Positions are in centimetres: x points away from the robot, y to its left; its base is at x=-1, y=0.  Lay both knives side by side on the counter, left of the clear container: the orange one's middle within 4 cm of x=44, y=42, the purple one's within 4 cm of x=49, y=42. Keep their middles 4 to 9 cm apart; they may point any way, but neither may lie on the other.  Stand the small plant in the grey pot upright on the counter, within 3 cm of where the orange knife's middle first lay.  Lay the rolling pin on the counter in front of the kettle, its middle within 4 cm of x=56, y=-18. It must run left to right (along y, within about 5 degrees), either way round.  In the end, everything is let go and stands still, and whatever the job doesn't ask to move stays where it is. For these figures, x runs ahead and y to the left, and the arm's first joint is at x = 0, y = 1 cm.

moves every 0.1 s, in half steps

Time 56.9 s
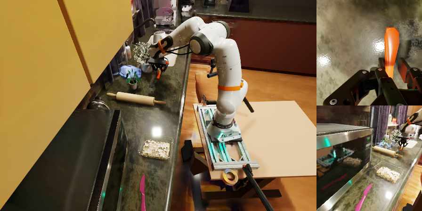C547 R501712534500600500403500525023e562593446

R502498496500500500472
R502500494500500500482
R502498494500500500483
R516484492500500500483
R532468488
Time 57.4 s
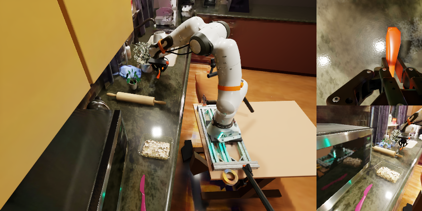C547 R501712534500600500403500525018e562592445

R538436485
R540404483
R536392481
R536392477
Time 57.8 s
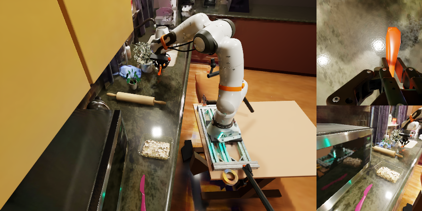C547 R503702534497600500403497526018e566589443

R534422480498498494490
R530454482498498492490
R526480484500498492490
R524492488500500492490
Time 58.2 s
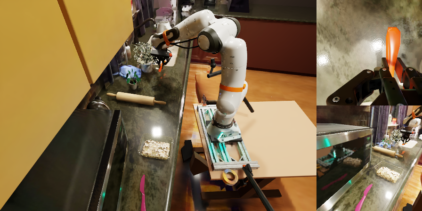C547 R505695533497600500403497526018e570586440

R522494488500500492490
R520490490500500492490
R516488490500500494490
R512488492
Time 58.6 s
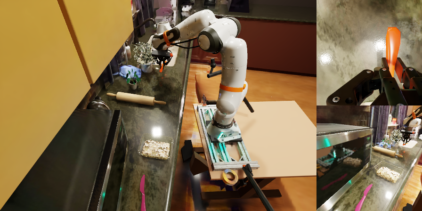C547 R507695533499600500403499524018e570586440

R506490494
R502496496
R500500498
hold
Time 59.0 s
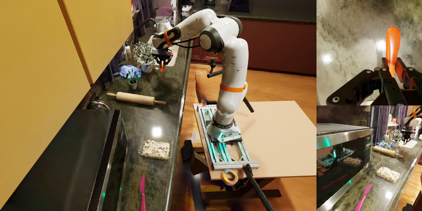C547 R507694532500600500403500525018e571585439

hold
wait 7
R498498474
R495494446
R494488396500498500490
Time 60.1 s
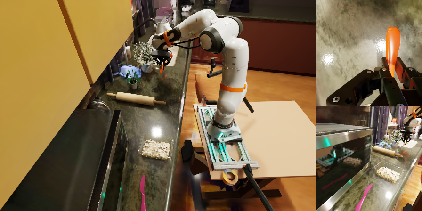C547 R507695528501600499403501525018e572584437

R494480358500496502490
R495472328502494504490
R499468314502494506490
R501470310504492506490
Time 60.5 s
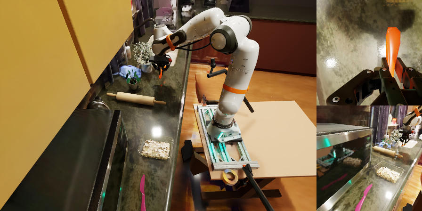C547 R505692505503600498403503522018e580579428

R505472312504492508490
R505476316504492508490
R505478318504494508490
R503480322504492508490
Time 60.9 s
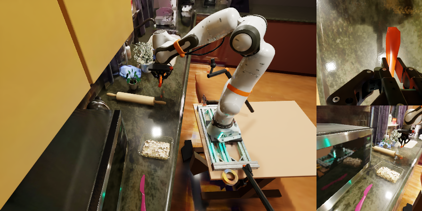C547 R504689477503600498402503518018e594575418

R501482324504492508490
R501484326504492506490
R501486326504492506490
R501486324502492506490
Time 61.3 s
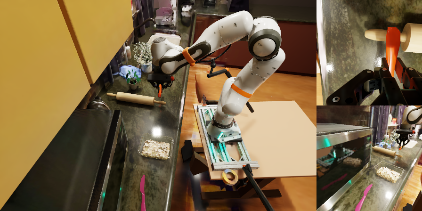C547 R503687450502600500401502513018e605575410

R501486322500492506490
R501488320498494506490
R501488320496494504490
R503490320496494502490
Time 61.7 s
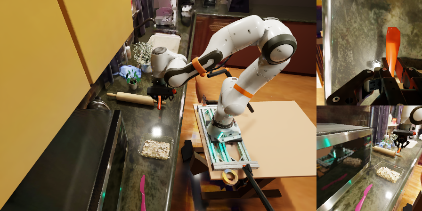C547 R502686423501600502400501507018e612576407

R501492320494494502490
R499494320494494502490
R499494320494494500490
R495494320494494500490
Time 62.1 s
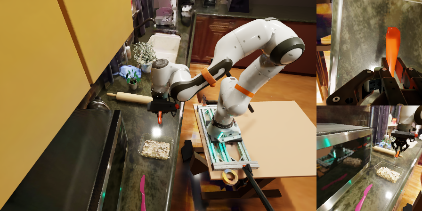C547 R502686396500600502400500503018e613576405

R489492318494494500490
R485496314494494498490
R481498312494494498490
R479502308492494496490
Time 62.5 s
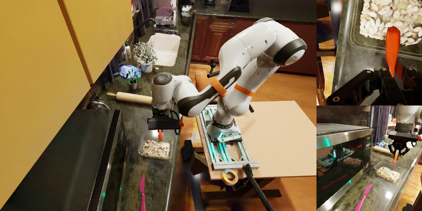C547 R502684371498600504400498498018e610576403

R479504306492494494490
R477504304492496494490
R475504306492496494490
R473504308494494494490
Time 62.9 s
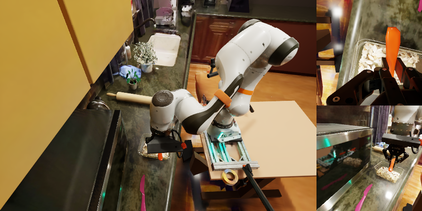C547 R502684343498600502400498494018e599576400

R473506308494494494490
R473514306494496494490
R475524306496496492490
R479554326496498492490
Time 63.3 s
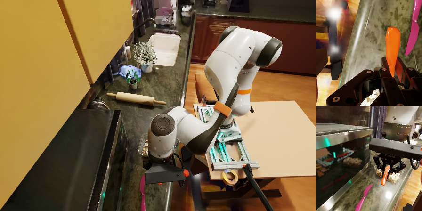C547 R500686317496600502401496491018e582579396

R482580344496500490490
R484602380496502490490
R483614408494502492490
R481598434494502494490
